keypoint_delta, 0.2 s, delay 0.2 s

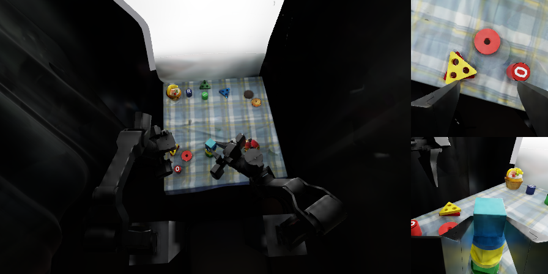R 23 775 274, -77 24 59, 61 0 79, 27. L -153 790 246, 34 93 12, 33 1 -94, 59. Camera 875, -1 93 38, 100 1 0

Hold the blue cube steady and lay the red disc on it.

R500500500503500504497500496 L551534539477498462547498461
